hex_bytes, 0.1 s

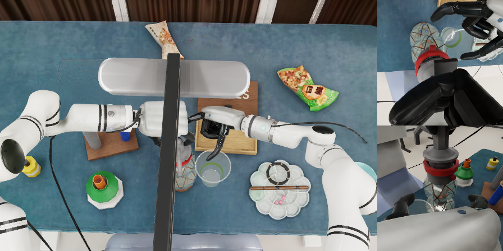R 18 1043 420, -66 42 -62, -68 0 73, 97, tips -2 75 139, -10 162 145, -18 70 92, -34 75 80, -51 77 69. L -25 952 384, 24 94 -26, 97 -23 8, 24, tips -2 98 117, 17 122 145, 20 69 88, 37 74 78, 53 77 69. Camera 1209, 0 91 42, 100 0 0

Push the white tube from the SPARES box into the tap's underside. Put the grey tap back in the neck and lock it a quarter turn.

80080080080080080005D8008008008008008008008008008008008008008008008077FA818800800800EB3800800800800800800800800800800800800800800800
